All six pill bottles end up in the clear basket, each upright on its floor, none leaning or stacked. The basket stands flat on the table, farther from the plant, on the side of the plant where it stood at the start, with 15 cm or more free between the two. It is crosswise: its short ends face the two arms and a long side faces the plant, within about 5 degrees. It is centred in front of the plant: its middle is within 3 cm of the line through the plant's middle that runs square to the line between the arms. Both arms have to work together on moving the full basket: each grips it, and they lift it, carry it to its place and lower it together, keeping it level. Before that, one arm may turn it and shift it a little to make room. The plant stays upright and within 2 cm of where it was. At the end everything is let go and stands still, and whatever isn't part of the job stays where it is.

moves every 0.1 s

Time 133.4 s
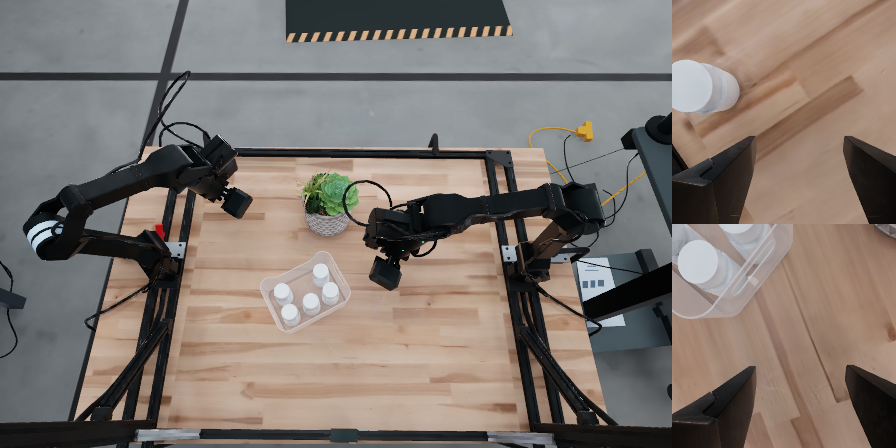C566 R524734329464593498536516592047 L429739375516596523584499446046

L492500512499497500500
L492499512500498501500
L492500512500498501500
L492499512500498500500
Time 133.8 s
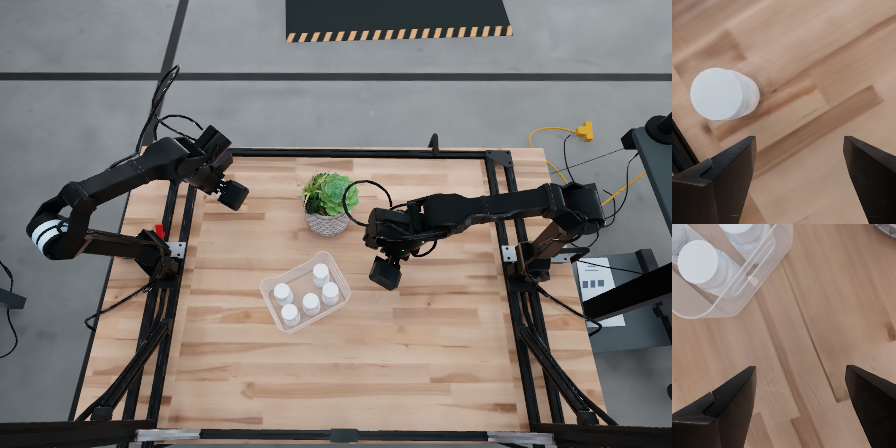C566 R524734329464593498536516592047 L427739379514596523586499449046

L492500511499498500500
L493500511499498500500
L493500510500498501500
L494499509500498501500
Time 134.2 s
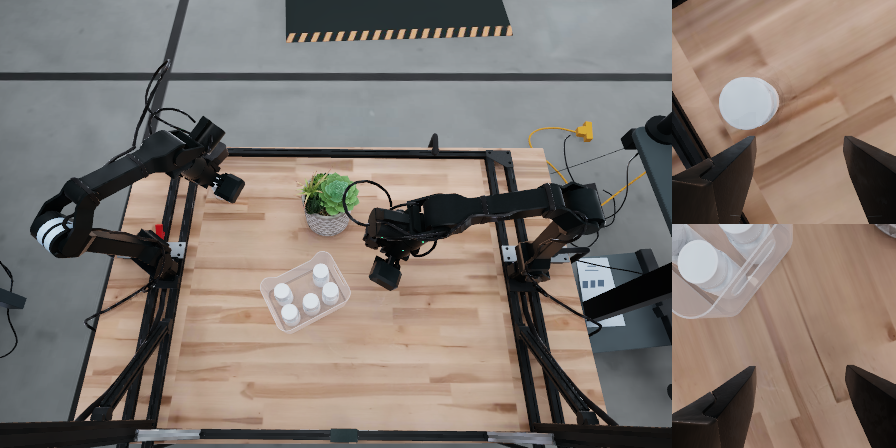C566 R524734329464593498536516592047 L423739383513597523588499452046

L494500508
L495500507500498500500
L497500505
L497499505
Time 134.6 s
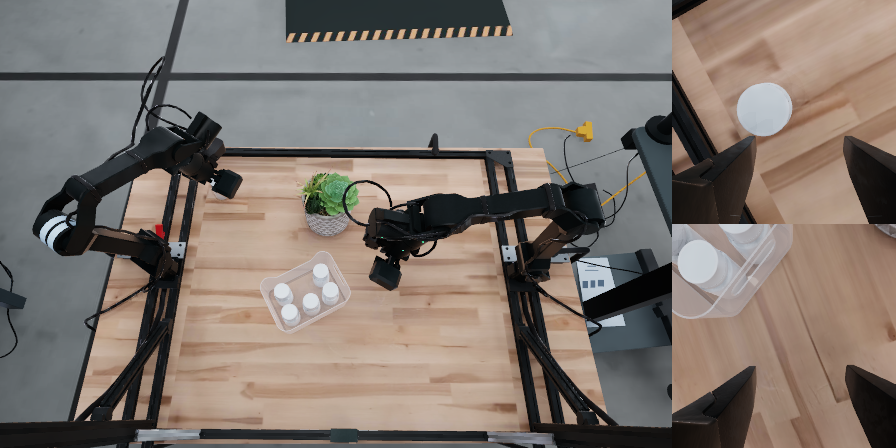C566 R524734329464593498536516592047 L421739386512597523589500454046

L497500505
L497499505
L497500504500499500500
L497500505
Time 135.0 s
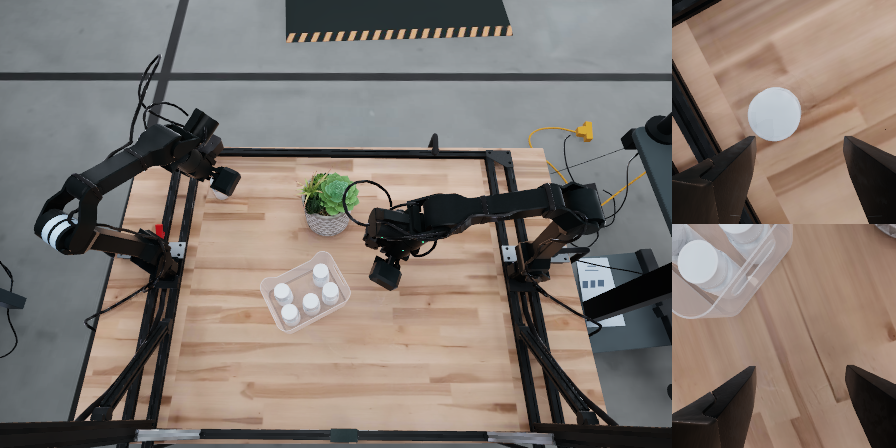C566 R524734329464593498536516592047 L420739388512597523589499455046

L497499505
L498499504
L498499504500499500500
L497500504
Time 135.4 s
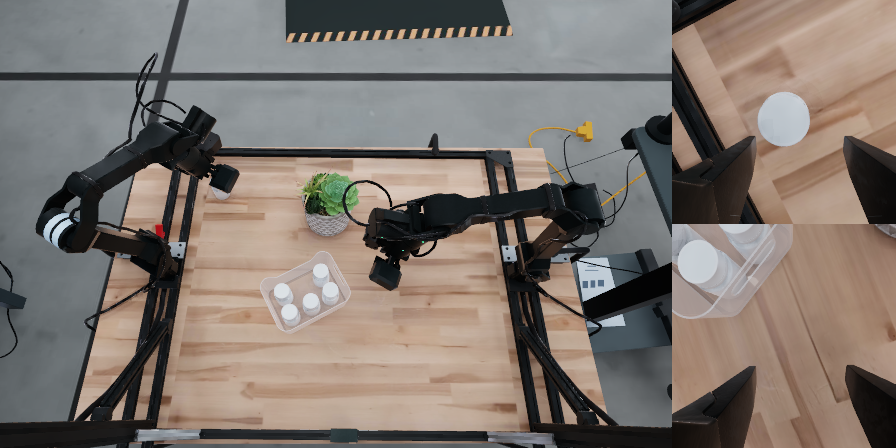C566 R524734329464593498536516592047 L419739389512597523590499456046

L497500504
L497500504
L498500504499500501500
L498500504
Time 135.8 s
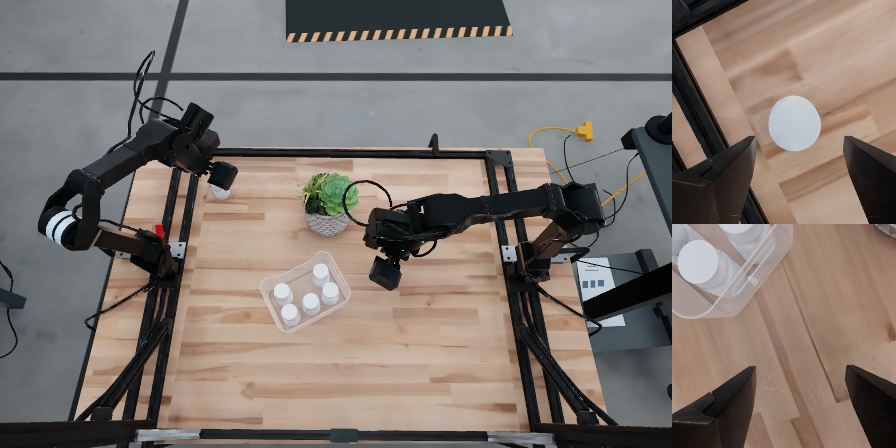C566 R524734329464593498536516592047 L418739391511597523590500456046

L498499503
hold
hold
hold
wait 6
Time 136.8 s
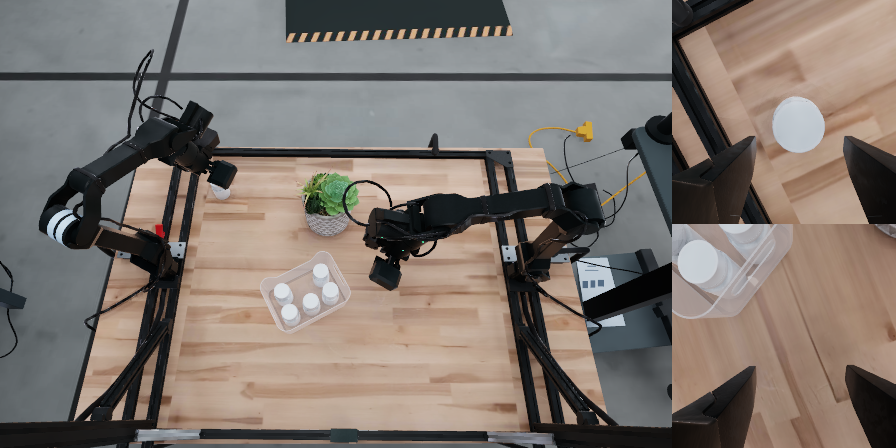C566 R524734329464593498536516592047 L417739391511597522590500456046

L501506501500499500516
L501511501500499500516
L501513501501499500510
L501511501
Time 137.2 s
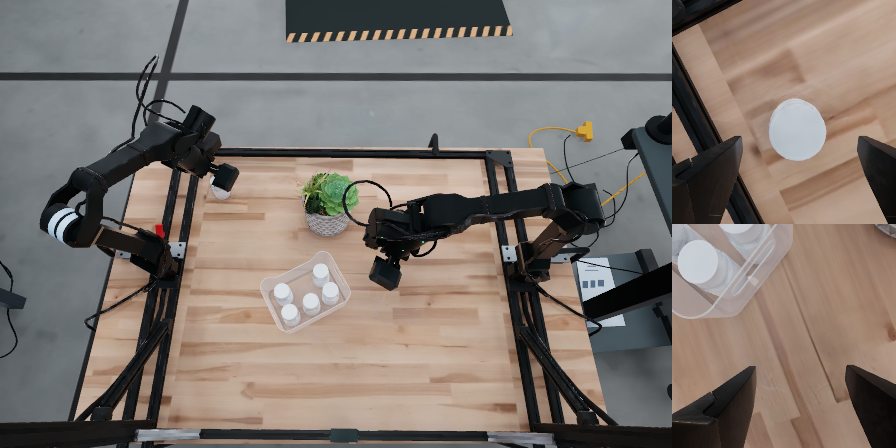C566 R524734329464593498536516592047 L418743392511597523590500457062

L501510501
L500508501
L500508501
L500505501
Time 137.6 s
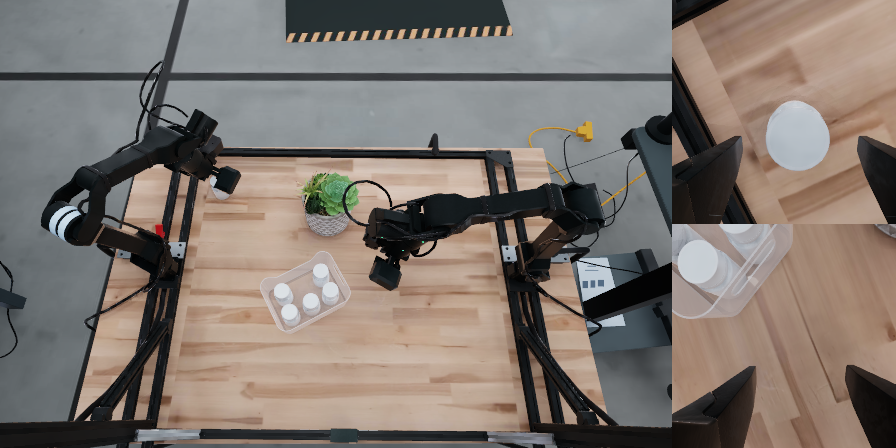C566 R524734329464593498536516592047 L418746392511597523590500457062

L500505500
L500506500
L500506501
L500505501
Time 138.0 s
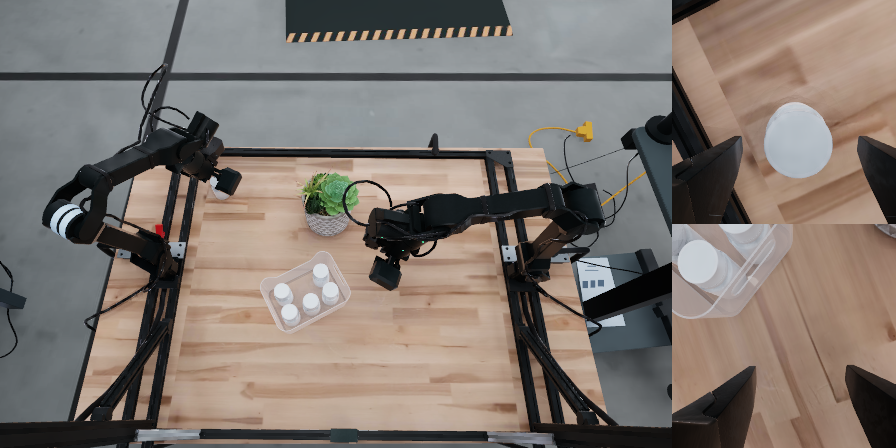C566 R524734329464593498536516592047 L418748392511597523590500457062

L500505500
L500505500
L500506500
L500506501
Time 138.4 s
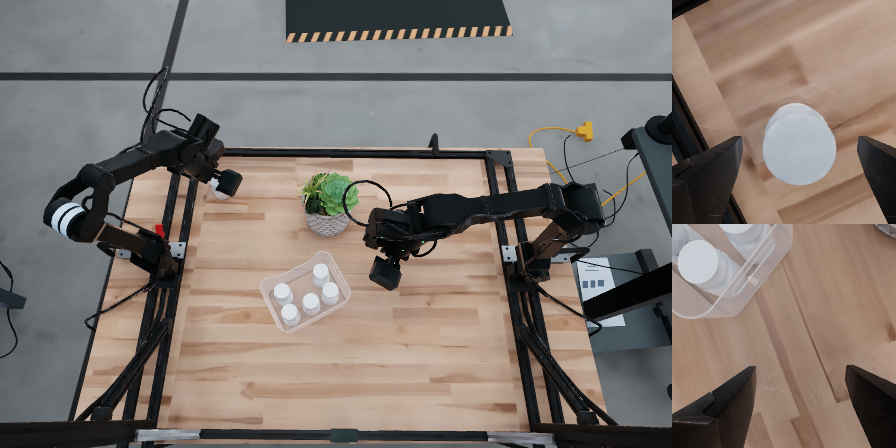C566 R524734329464593498536516592047 L418750392511597523590500457062

L501505501
L501504501
L500505500
L500505500
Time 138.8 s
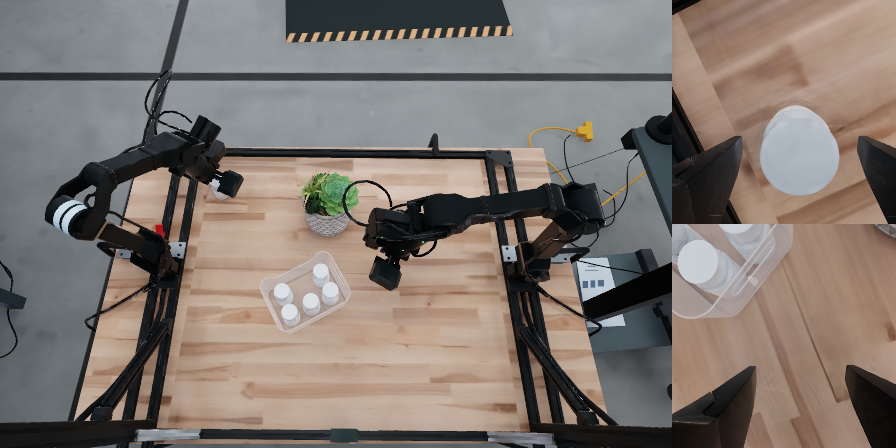C566 R524734329464593498536516592047 L418752393511597523590500457062

L500504500
L500502500
hold
hold
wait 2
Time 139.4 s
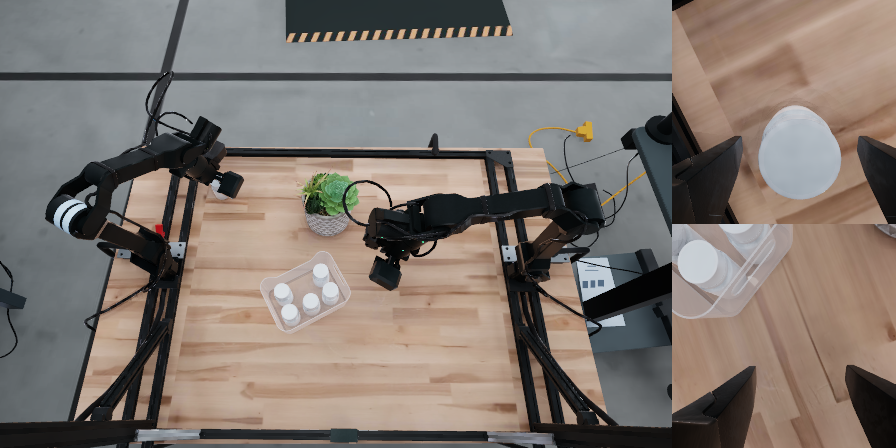C566 R524734329464593498536516592047 L418753392511597523590500457062

L500500500500500499465
L500500500500500499465
L500500500500500500477
L500500501500500500491
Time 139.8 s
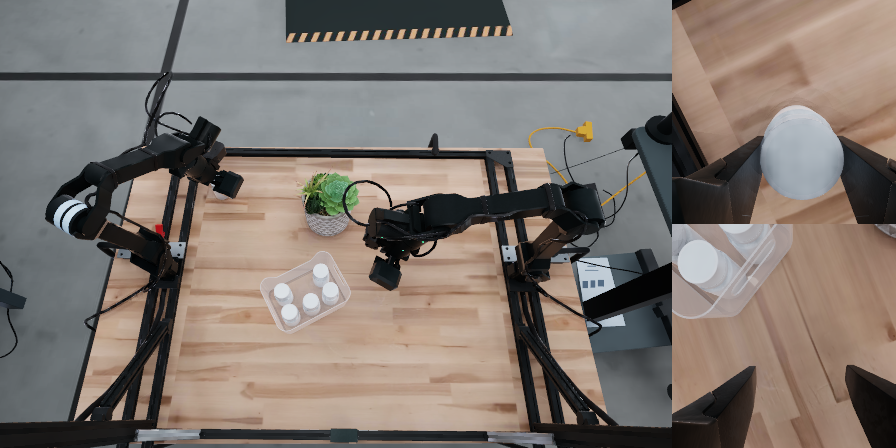C566 R524734329464593498536516592047 L418753393511597523591500457037

L500500501500500500491
L500499501500500500491
L501494499
L501488498
L501485498500501500490
L501484498
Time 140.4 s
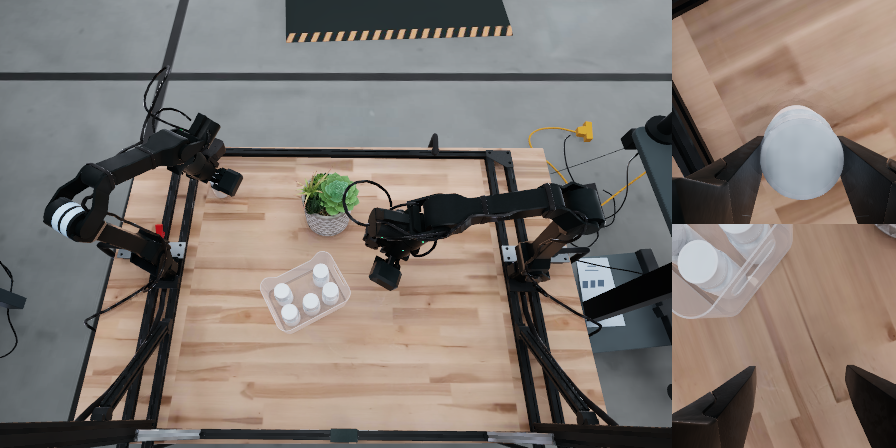C566 R524734329464593498536516592047 L419749392511597523590500457037

L501484499
L501491499
L503492497500502499490
L505490494500504499490
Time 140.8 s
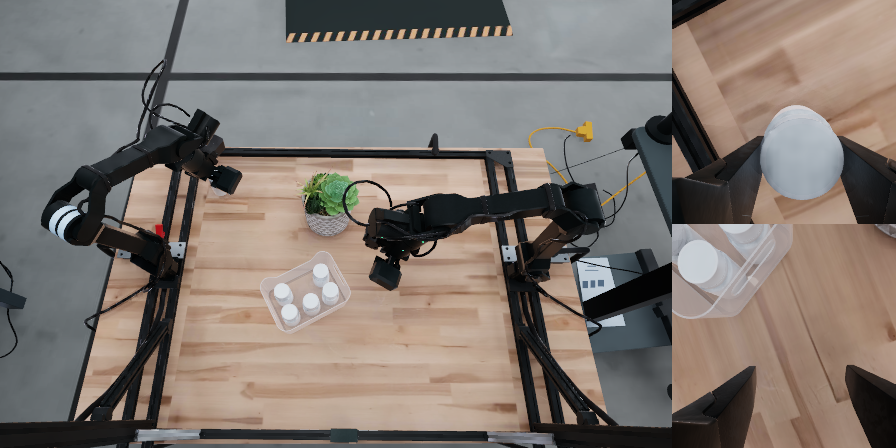C566 R524734329464593498536516592047 L419745391511597523590500456037

L506487493500505500490
L506488493500505500490
L506488493501505500490
L506488493500505500490
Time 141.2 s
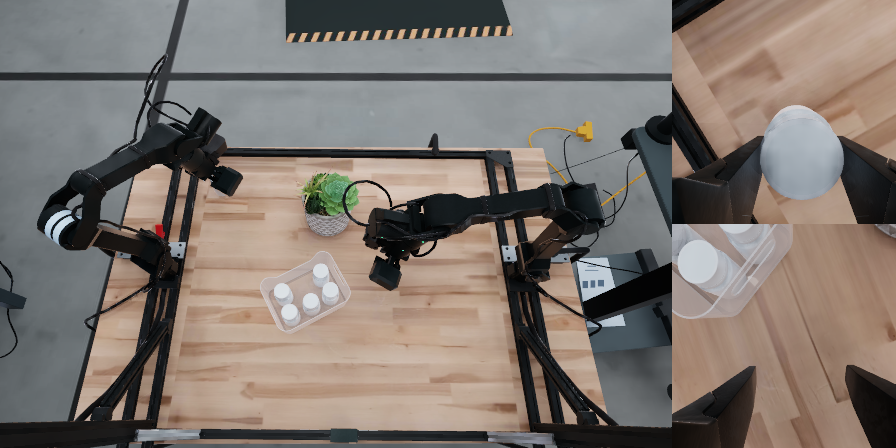C566 R524734329464593498536516592047 L422740388513597522586500449037

L506487493500505500490
L505491495500503500490
L506494493500503500490
L507494491500504500490
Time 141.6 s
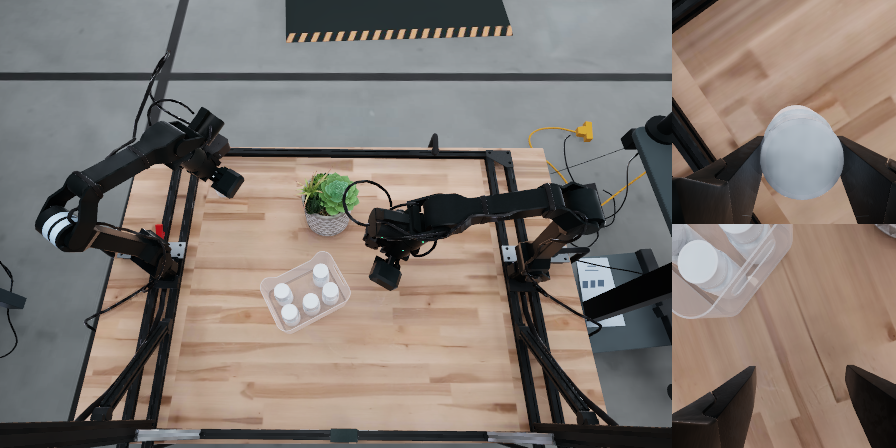C566 R524734329464593498536516592047 L424736385514597521583500444037

L508493490501505499490
L509492490501505499490
L509493490500505500490
L509493489500505500490
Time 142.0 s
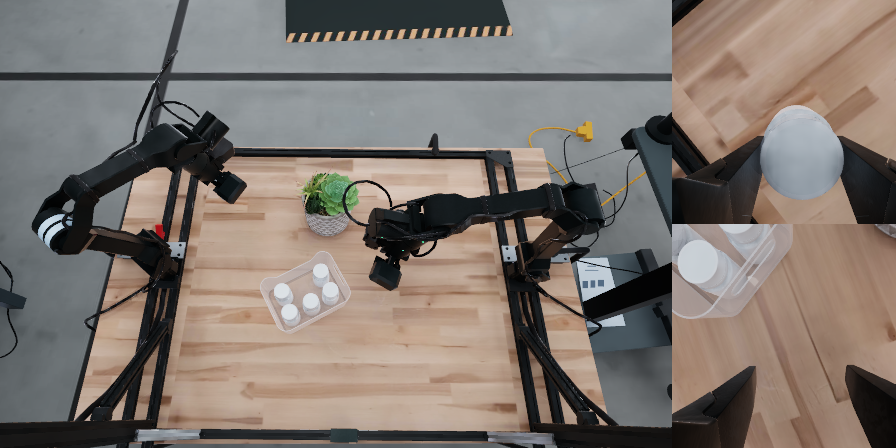C566 R524734329464593498536516592047 L428734381516597520579500438037

L509493489500506500490
L506495493500504500490
L506496493500504500490
L508496491500505500490
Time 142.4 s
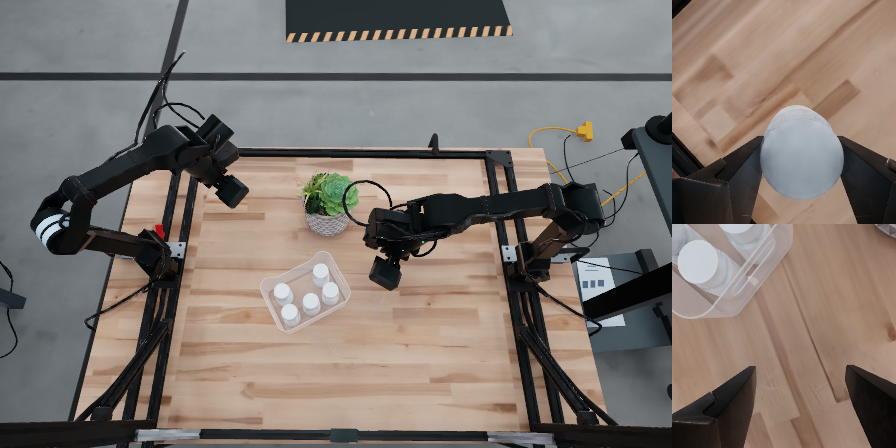C566 R524734329464593498536516592047 L430732379517597519575500434037

L510496489500506499490
L510496489500505499490
L509496489500505500490
L510496489501506500490
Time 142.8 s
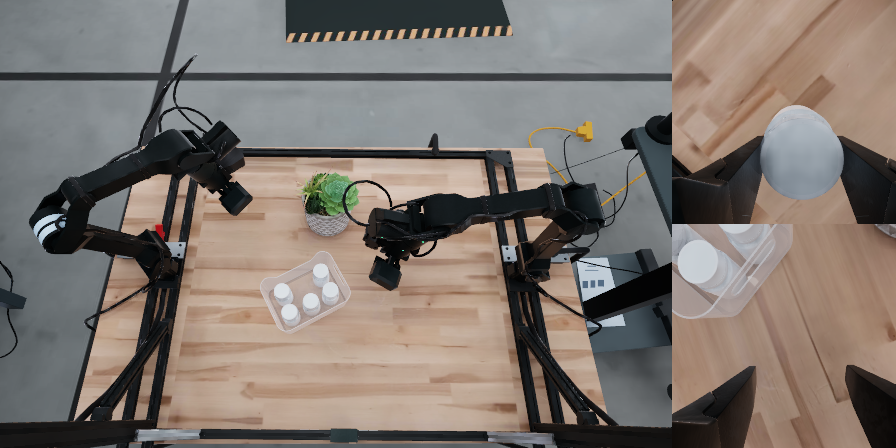C566 R524734329464593498536516592047 L434731373519597517569499427037

L508496490500505500490
L508497490500505500490
L509497489500505499490
L510497488500506499490
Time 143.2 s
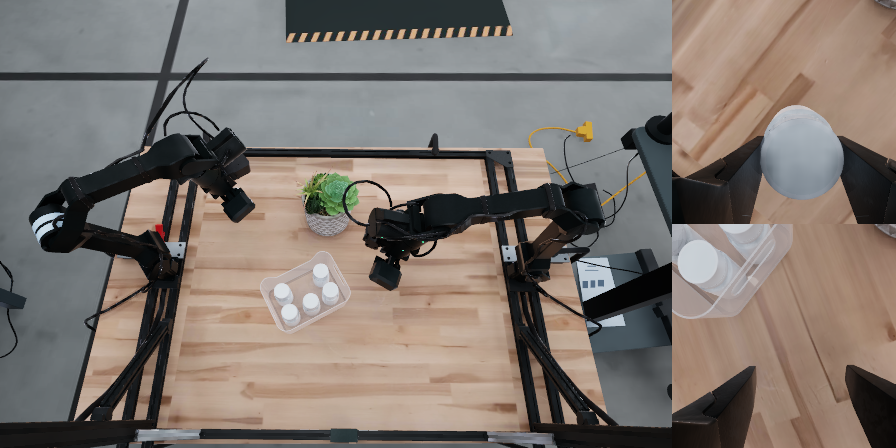C566 R524734329464593498536516592047 L438730369520597516563500422037

L510497489500506500490
L510497489500506500490
L510498488500506500490
L507499491500504500490
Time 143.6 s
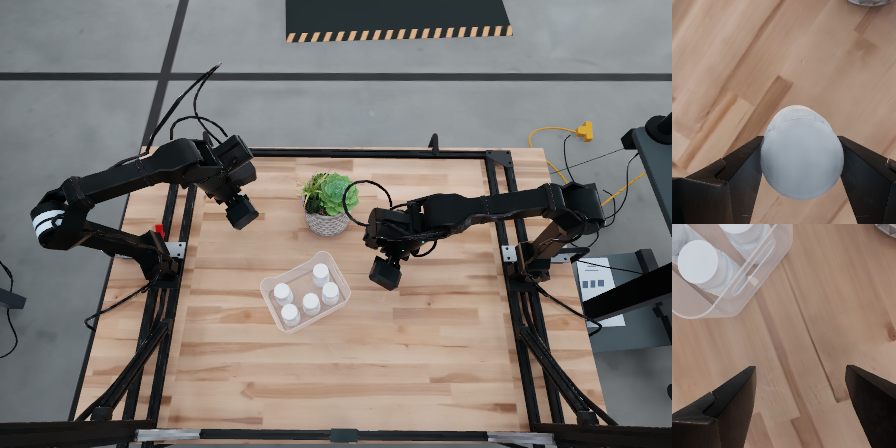C566 R524734329464593498536516592047 L441729365521597514557500418037

L507499492500504500490
L508499491500505500490
L510499488500506500490
L510499488500506500490
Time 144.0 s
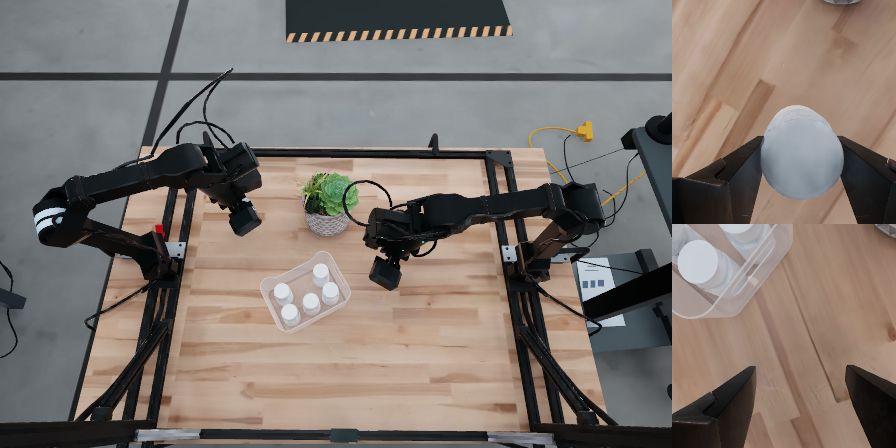C566 R524734329464593498536516592047 L445729361522597513550500414037

L510499489500506500490
L510499489500506500490
L507499492500504500490
L507499491500504499490
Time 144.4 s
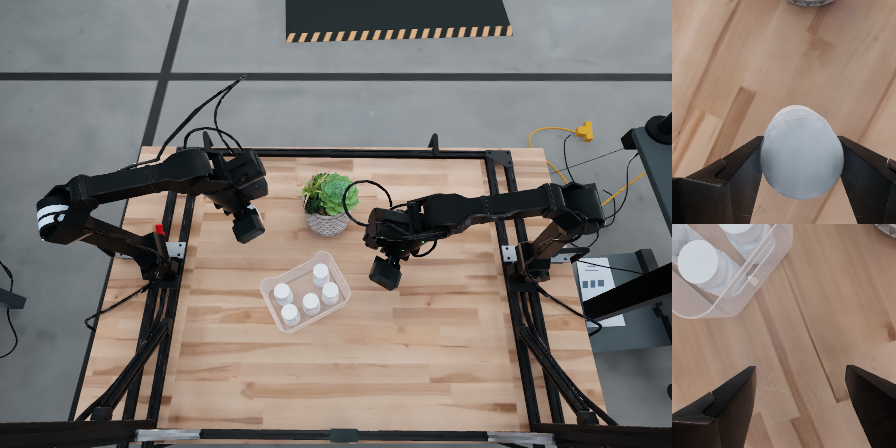C566 R524734329464593498536516592047 L448728357523597511544500410037

L508499490500505499490
L510499488500506500490
L510499489500506500490
L510499489500506500490
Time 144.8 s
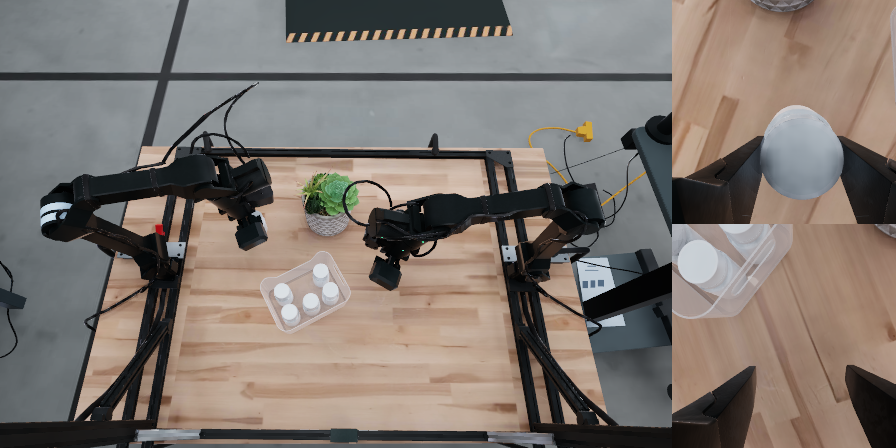C566 R524734329464593498536516592047 L452728353524597509537500407037

L510500489500506500490
L508499492500505499490
L508499491500505499490
L509499490500505500490
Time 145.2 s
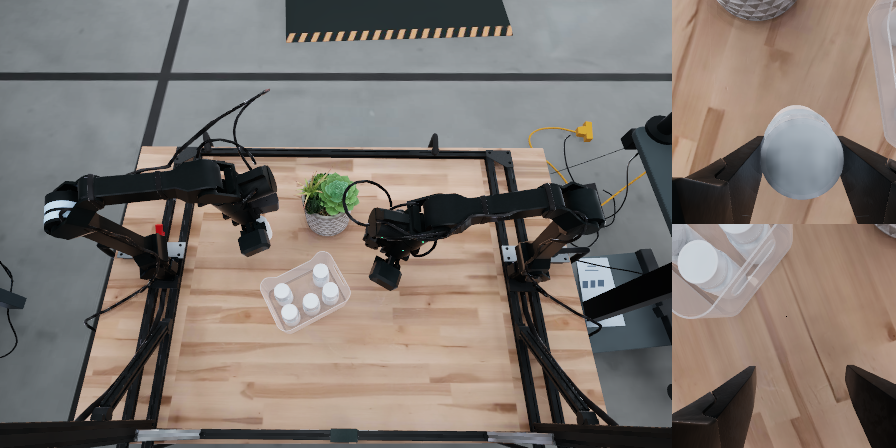C566 R524734329464593498536516592047 L455728349525597508530500405037

L510499488500506500490
L510499488500506500490
L509500488500506500490
L510499488500505500490
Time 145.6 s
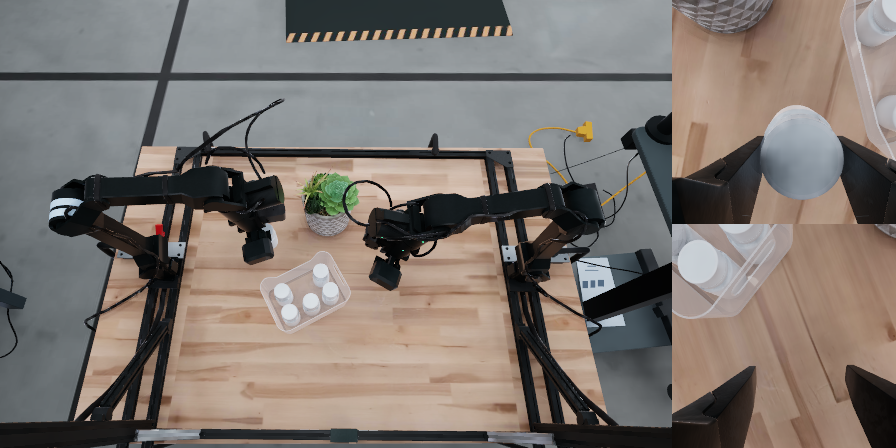C566 R524734329464593498536516592047 L459728344525597506522500402037

L508500490500504500490
L508499491500504500490
L509500490500505500490
L510499489500506500490
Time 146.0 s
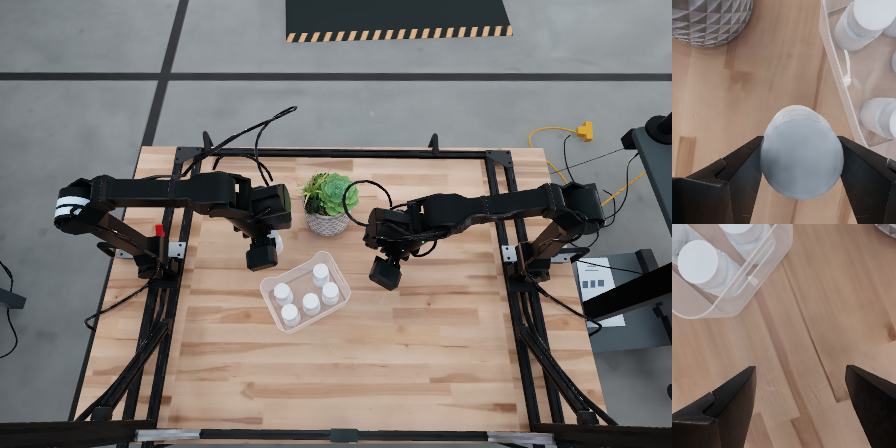C566 R524734329464593498536516592047 L462728341525597504516500401037

L510499488500506500490
L510499488500505499490
L510499488500505500490
L510499488500506500490
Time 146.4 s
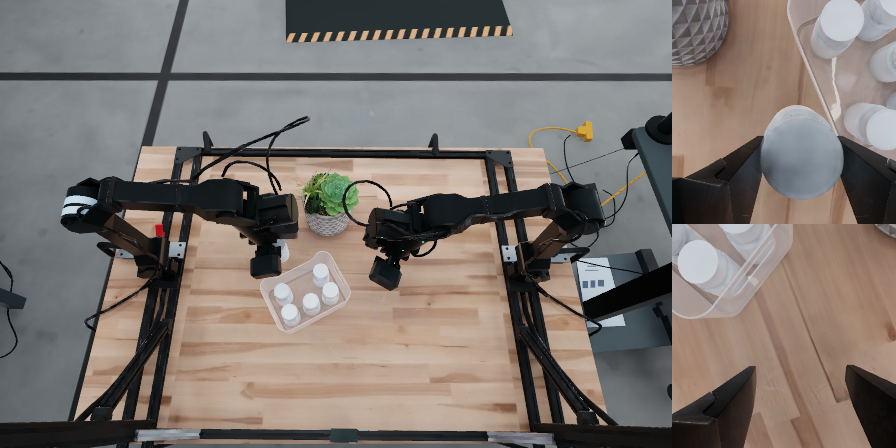C566 R524734329464593498536516592047 L466728336526597503508500400037

L506499493499503500490
L506499493499503500490
L508499490500504500490
L509499488500505499490
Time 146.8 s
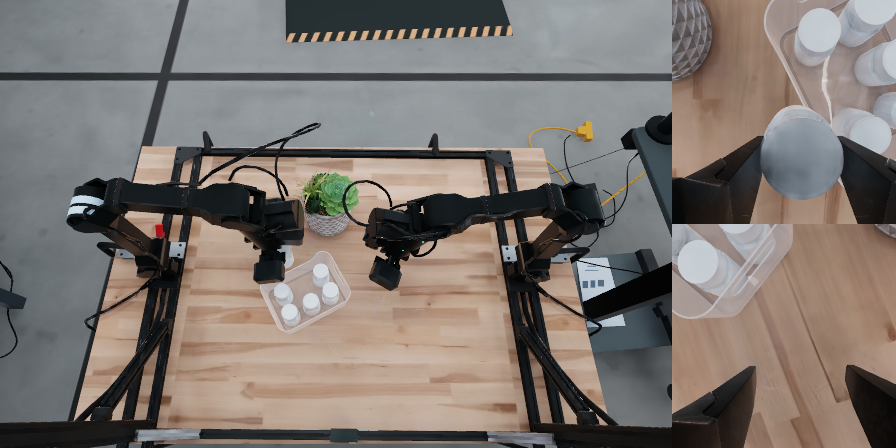C566 R524734329464593498536516592047 L469728333526597501504500400037

L509500489500505499490
L508500491500504500490
L508499492500504500490
L507499492500503500490
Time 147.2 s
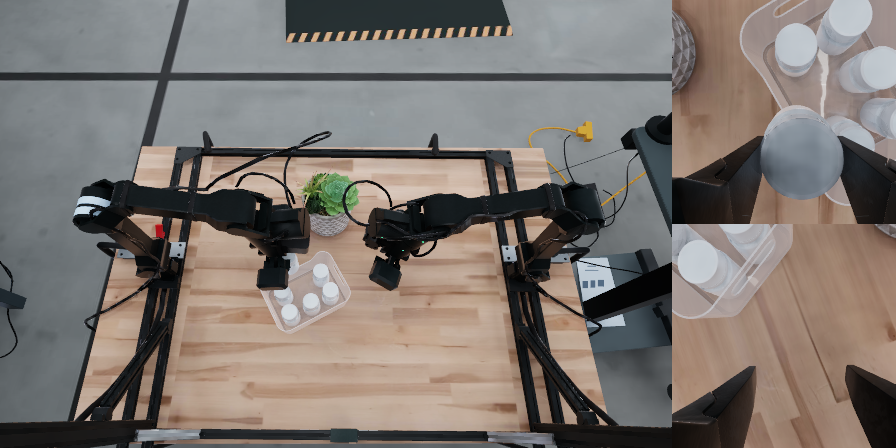C566 R524734329464593498536516592047 L472728329526597499498500400037

L506499493500503500490
L505500494
L503500497
L503500496500502500490
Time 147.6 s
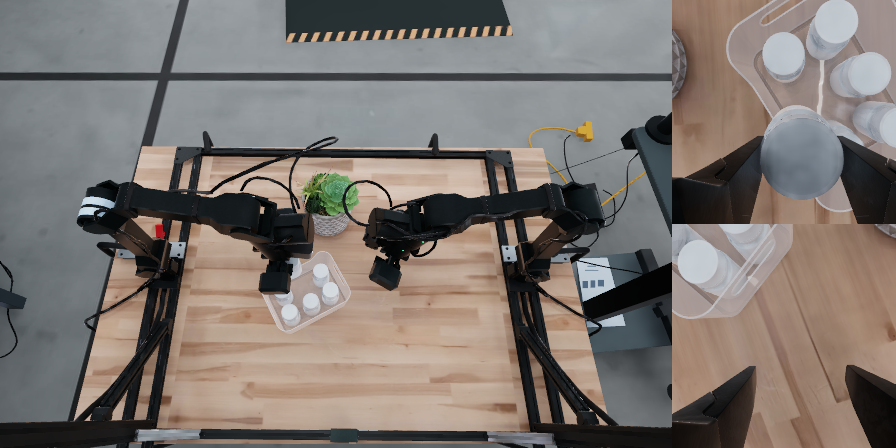C566 R524734329464593498536516592047 L474728327526597498494500400037

L504499496
L504499495
L504499496500502500490
L504499496
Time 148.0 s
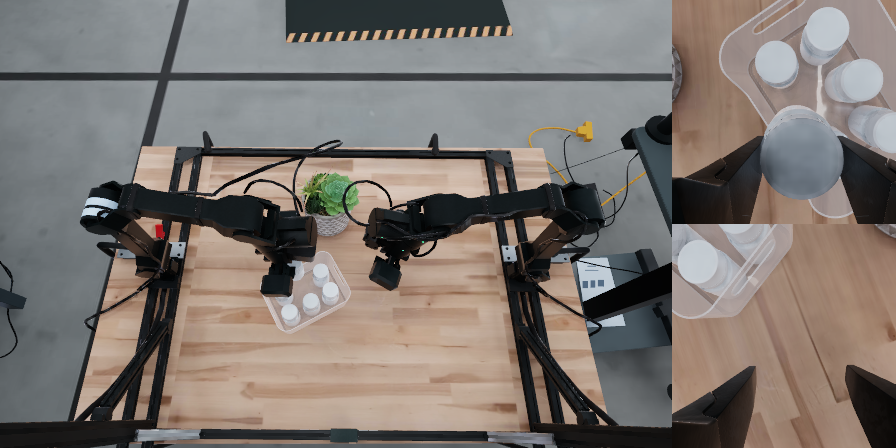C566 R524734329464593498536516592047 L475728325526597498492500400037

L503499497
L503499496500502500490
L503500496
L504500496
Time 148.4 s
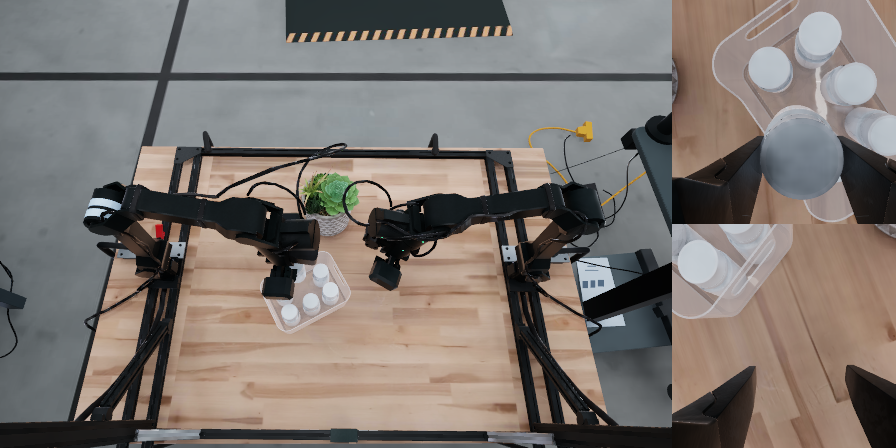C566 R524734329464593498536516592047 L476728324525597498490500401037

L503500496500501500490
L503499496
L503499496500502500490
L503499497
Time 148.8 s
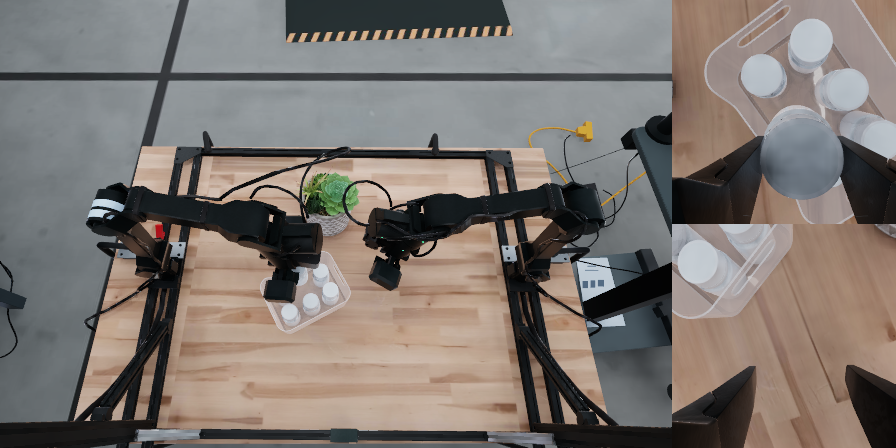C566 R524734329464593498536516592047 L478728322525597497488500401037

L502500499
hold
hold
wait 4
L500506500
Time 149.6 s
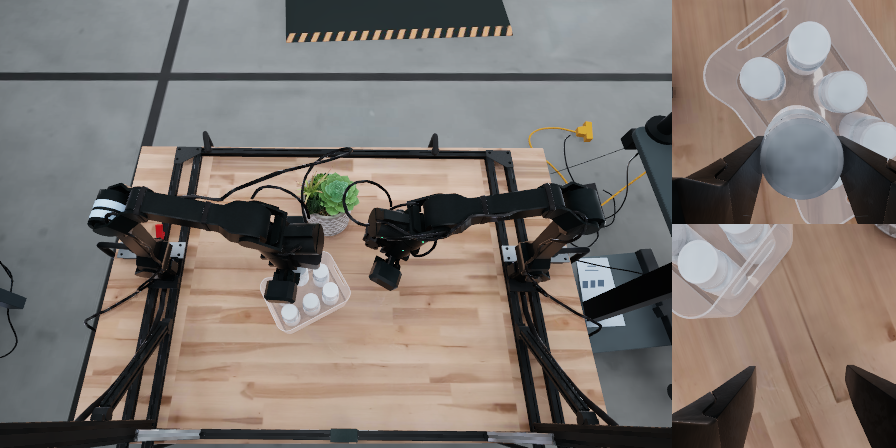C566 R524734329464593498536516592047 L478728322525597497487500401037

L500512500
L500516500
L500515500
L500516500
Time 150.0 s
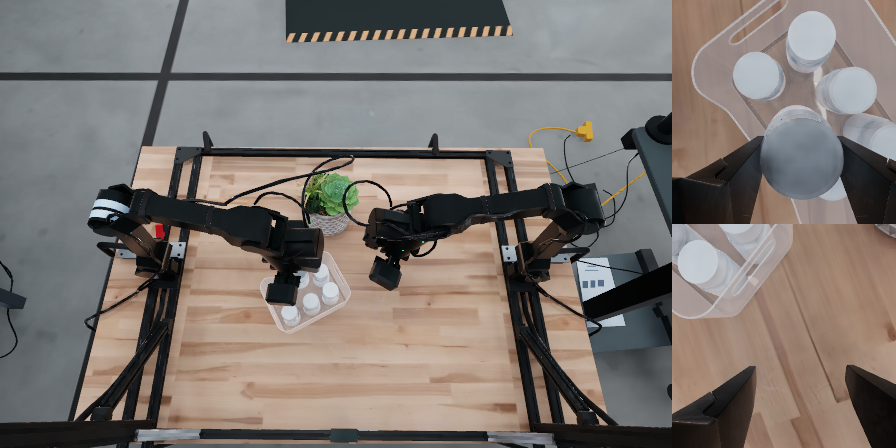C566 R524734329464593498536516592047 L478734322525597497487500401037

L501510500
L500509500
L500512500
L500515500
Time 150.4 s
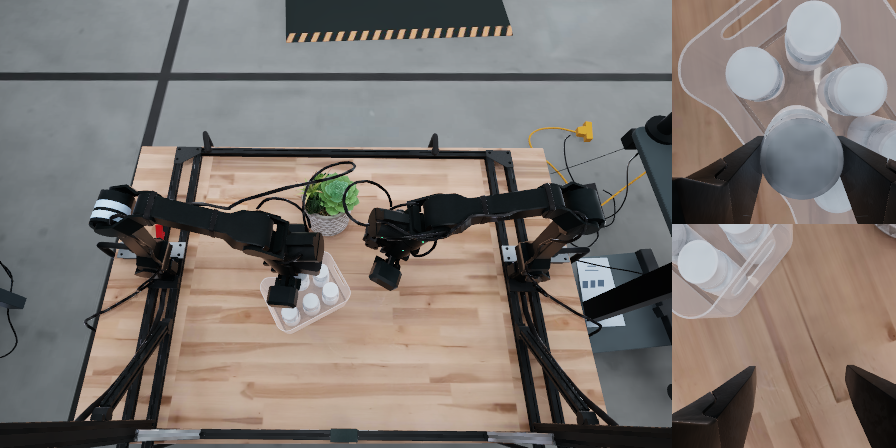C566 R524734329464593498536516592047 L478738322525597497487500401037

L501514500
L501512500
L501510500
L500510500
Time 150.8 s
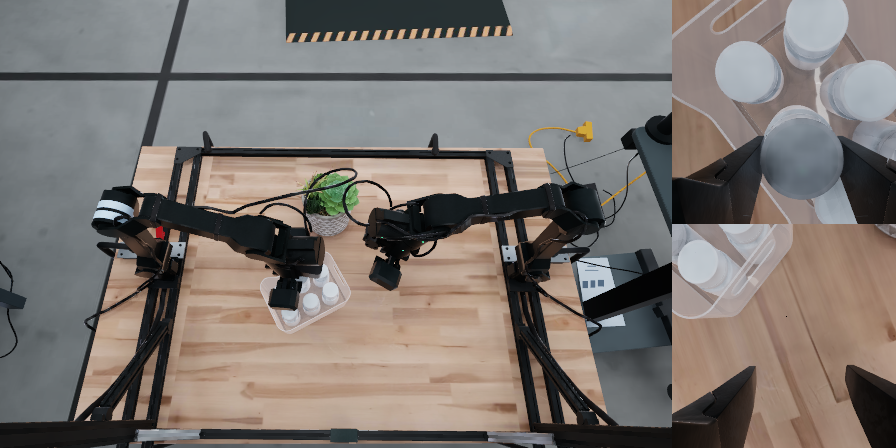C566 R524734329464593498536516592047 L478743322525597497487500401037

L499509500
L499509500
L500505500
L501505501
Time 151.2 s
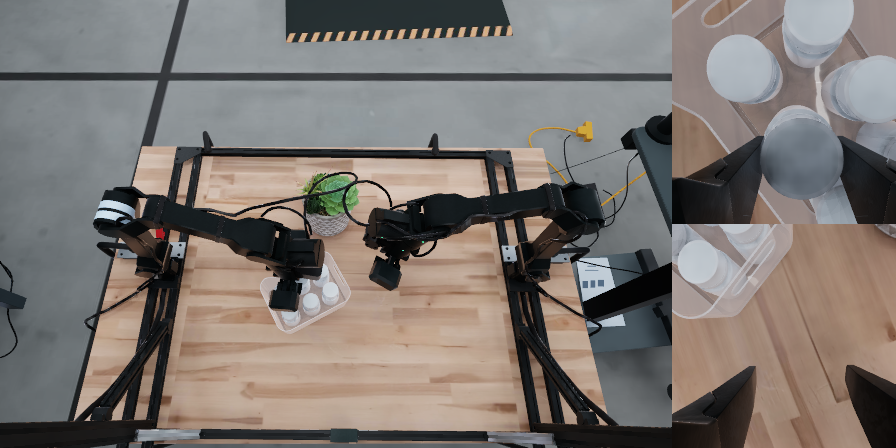C566 R524734329464593498536516592047 L478745322525597497487500401037

L501505500
L500507501
L500506500
L500505500
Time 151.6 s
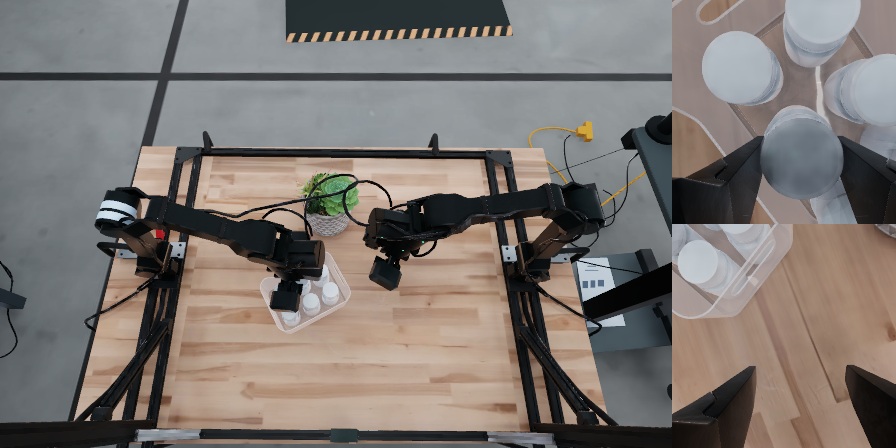C566 R524734329464593498536516592047 L478748322525597497487500401037

L500505500
L499506500
L500506501
L500505500
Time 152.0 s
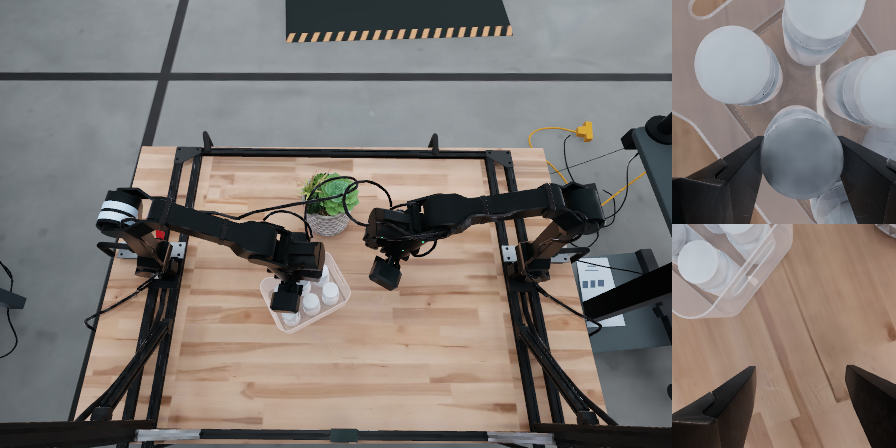C566 R524734329464593498536516592047 L478749322525597497487500401037

L500505500
L500505500
L500505500
L499504500
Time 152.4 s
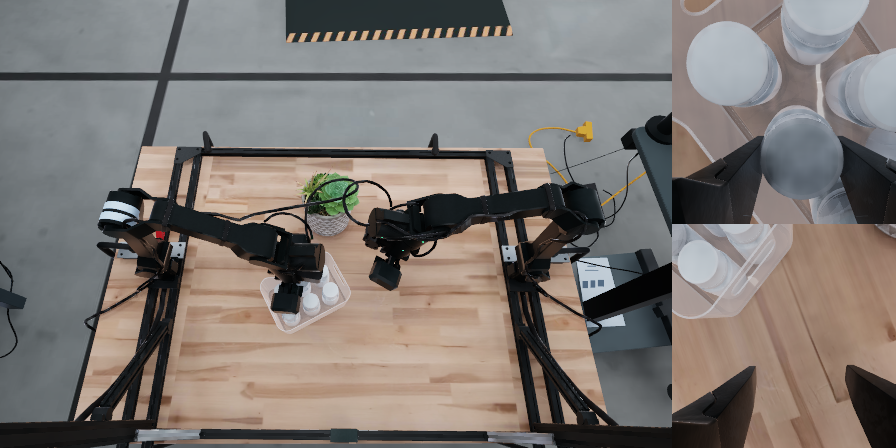C566 R524734329464593498536516592047 L478751322525597497487500401037

L500502501
hold
hold
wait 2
R500500500500500500480 L500501500500500500514
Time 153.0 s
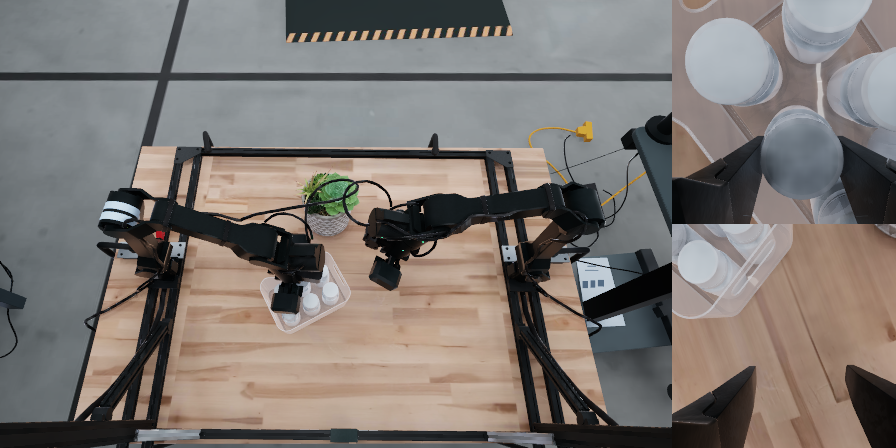C566 R524734329464593498536516592047 L478752322525597497487500401037

R500500500500500500480 L500500499499500499510
R500500501500500500487 L500500500499500500507
hold
hold
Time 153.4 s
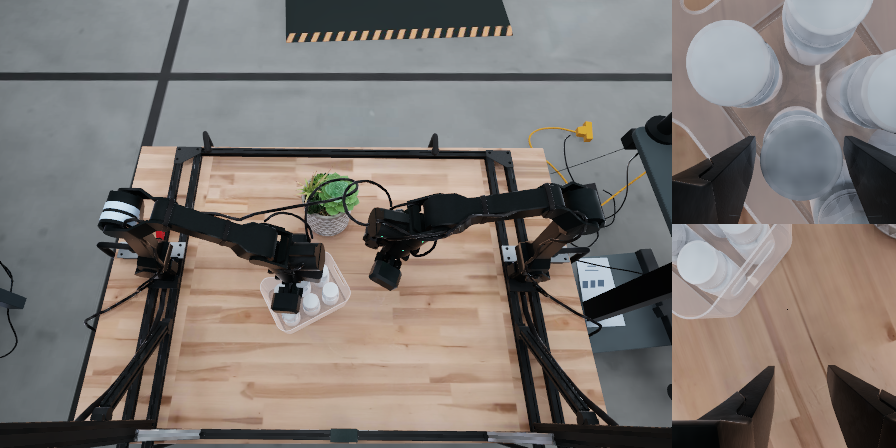C566 R524734330464593498536516592027 L478751322526597496487500401047

hold
hold
R498501500500502499500 L499495500
R495501499499504499500 L499489500
R494501499499505499500 L499485500500501499500
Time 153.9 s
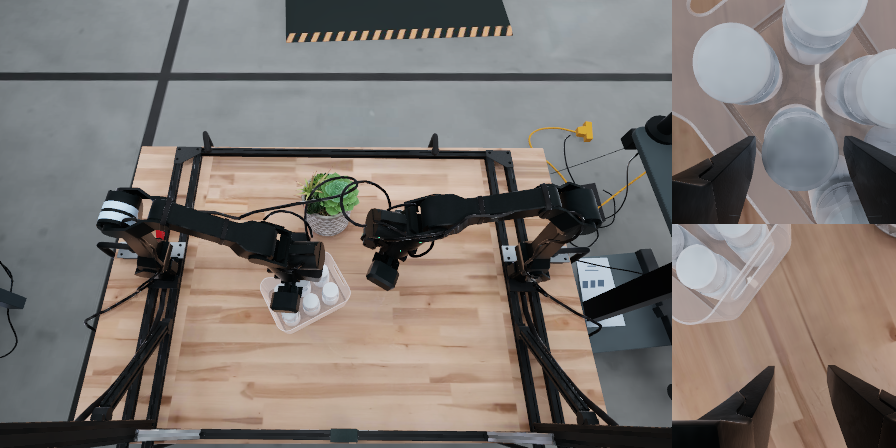C566 R523734329465594498539516591027 L478749322525597496487500401047

R494501499499505499500 L499484500
R495501500499504499500 L499486499
R494501500499505499500 L499487499500505497500
R493502500499506499500 L498486498499509495500
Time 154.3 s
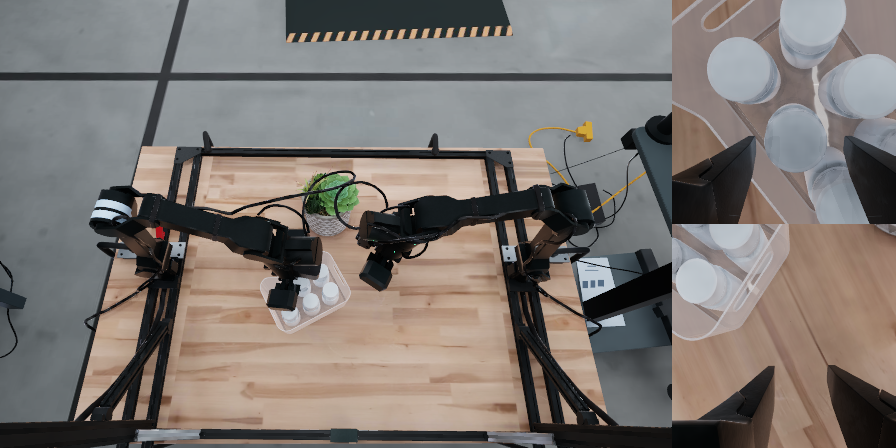C566 R521734329466594499544517588027 L478744322527596495485500401047

R492502499499507499500 L497485497499512495500
R495501499500505499500 L498491498499507497500
R495500499500505499500 L496492498499507496500
R493501499499507498500 L494490496498510495500
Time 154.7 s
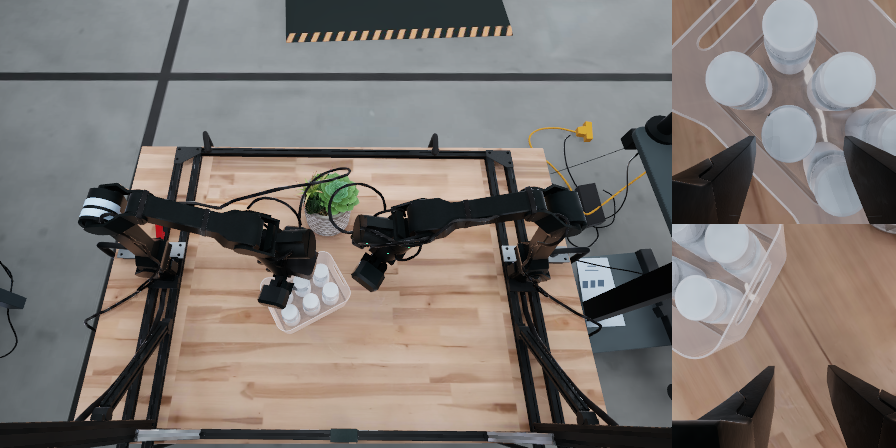C566 R518735329468595502552516584027 L477739321533594489470499405047

R493502500499507498500 L495488496499511495500
R493502500499508498500 L493491494499512495500
R491502499499508499500 L490493492498513494500
R493502499499507499500 L492495493498511495500
